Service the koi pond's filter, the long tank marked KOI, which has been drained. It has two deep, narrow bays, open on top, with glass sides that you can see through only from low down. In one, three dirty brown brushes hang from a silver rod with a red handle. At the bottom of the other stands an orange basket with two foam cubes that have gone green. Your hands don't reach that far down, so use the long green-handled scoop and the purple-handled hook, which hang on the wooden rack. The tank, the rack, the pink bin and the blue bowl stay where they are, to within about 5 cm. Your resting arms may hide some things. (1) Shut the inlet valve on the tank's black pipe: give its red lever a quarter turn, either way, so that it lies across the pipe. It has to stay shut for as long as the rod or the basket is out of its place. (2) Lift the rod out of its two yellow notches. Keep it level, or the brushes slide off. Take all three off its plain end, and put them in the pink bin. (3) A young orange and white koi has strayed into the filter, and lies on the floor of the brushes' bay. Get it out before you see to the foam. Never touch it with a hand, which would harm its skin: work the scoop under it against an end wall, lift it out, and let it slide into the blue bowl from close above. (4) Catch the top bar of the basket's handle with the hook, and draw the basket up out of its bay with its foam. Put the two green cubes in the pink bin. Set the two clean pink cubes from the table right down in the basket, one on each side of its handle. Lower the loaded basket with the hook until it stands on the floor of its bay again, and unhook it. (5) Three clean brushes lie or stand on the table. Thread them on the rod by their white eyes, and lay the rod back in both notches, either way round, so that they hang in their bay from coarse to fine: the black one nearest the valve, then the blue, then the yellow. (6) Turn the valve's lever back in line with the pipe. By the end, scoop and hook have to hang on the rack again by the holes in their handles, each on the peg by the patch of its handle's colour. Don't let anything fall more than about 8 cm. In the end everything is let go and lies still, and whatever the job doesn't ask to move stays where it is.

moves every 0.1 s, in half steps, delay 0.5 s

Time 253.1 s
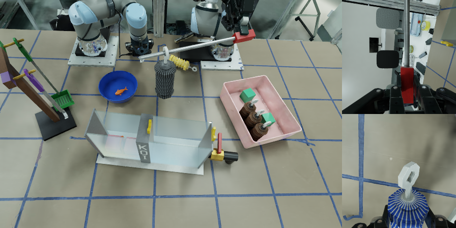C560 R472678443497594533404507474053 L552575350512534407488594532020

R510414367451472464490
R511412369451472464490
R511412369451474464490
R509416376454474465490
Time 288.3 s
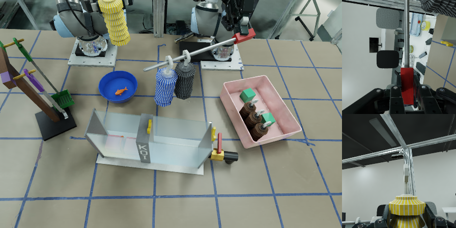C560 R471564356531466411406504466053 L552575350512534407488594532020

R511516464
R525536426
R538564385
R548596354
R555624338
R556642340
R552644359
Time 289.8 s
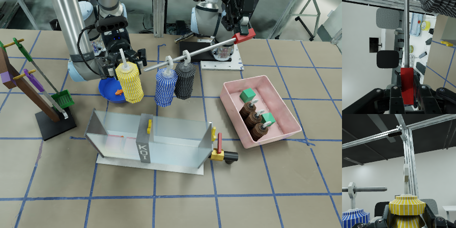C560 R481589324531466411406504466053 L552575350512534407488594532020

hold
hold
hold
R507504489500494500490
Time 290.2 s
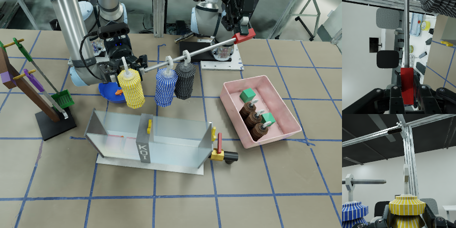C560 R482591323531466411406504466053 L552575350512534407488594532020

R520514467503486501490
R525518457503480501490
R522518460503484501490
R515514471502488499490
R509508484502494499490
R504504492
R501502496
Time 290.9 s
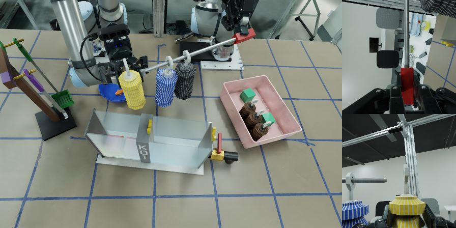C560 R483592321534466412407503463053 L552575350512534407488594532020

hold
hold
hold
R507500502
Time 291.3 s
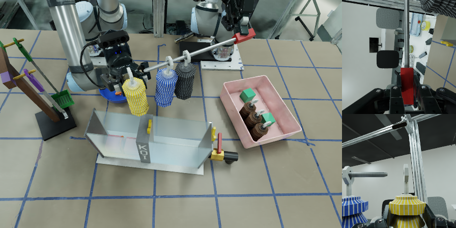C560 R485593318538467414409504459053 L552575350512534407488594532020

R517500505500498500490
R524498507
R529498509
R526498508498498501490
R524498508
R522498509
R522498509
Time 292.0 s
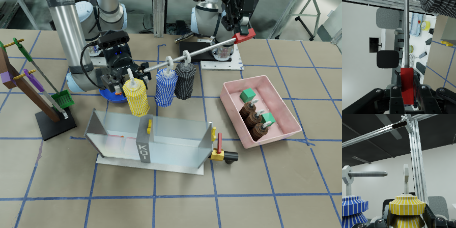C560 R486594318538467414409504458053 L552575350512534407488594532020

R520498510
R520498510
R518500509
R515500507
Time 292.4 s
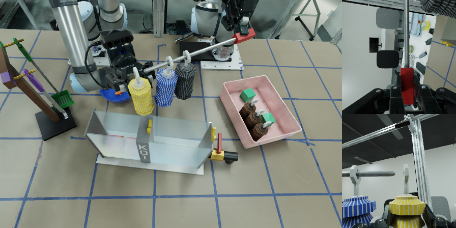C560 R489593319539467414409504458053 L552575350512534407488594532020

R515500507
R513500506
R513498506
R511498507
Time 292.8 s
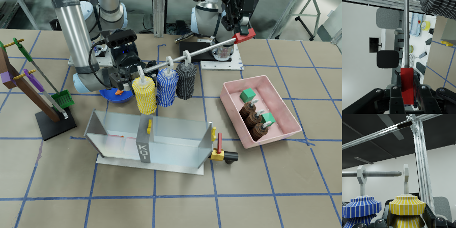C560 R492593320539466414410504457053 L552575350512534407488594532020

R508498506
R508500506
R508500504
R508498504
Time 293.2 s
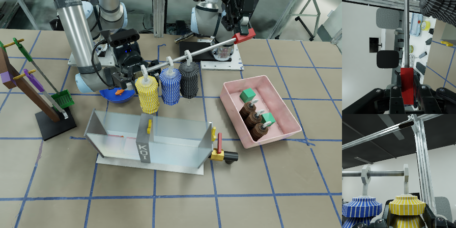C560 R493593320539466414410504457053 L552575350512534407488594532020

R508500504
R508500504
R508500506
R508500506
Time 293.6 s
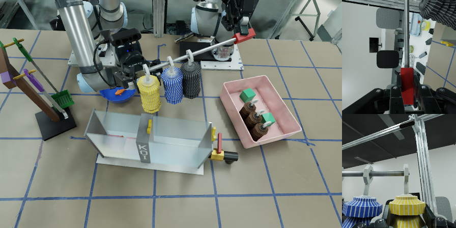C560 R494593321539466414410504457053 L552575350512534407488594532020

R508498506
R508498506
R508498504
R505498502
